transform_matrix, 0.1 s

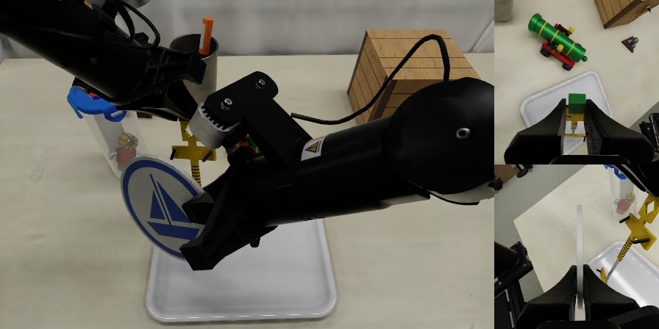R 196 52 200, 21 73 -65, 82 -50 -29, 5. L 312 84 224, 26 -50 -83, -37 -84 39, 17. Camera 20 10 484, 63 -1 -78, 1 -100 2
right matrix: 0.537 0.817 0.209 0.196 0.469 -0.496 0.730 0.052 0.701 -0.294 -0.650 0.200; gripper: 0.005
left matrix: 0.891 -0.371 0.263 0.312 -0.203 -0.842 -0.499 0.084 0.406 0.391 -0.826 0.224; gripper: 0.017

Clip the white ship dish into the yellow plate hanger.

right matrix: 0.557 0.804 0.207 0.210 0.459 -0.506 0.730 0.039 0.692 -0.312 -0.651 0.189; gripper: 0.000
left matrix: 0.904 -0.342 0.256 0.315 -0.165 -0.832 -0.529 0.072 0.394 0.436 -0.809 0.223; gripper: 0.000
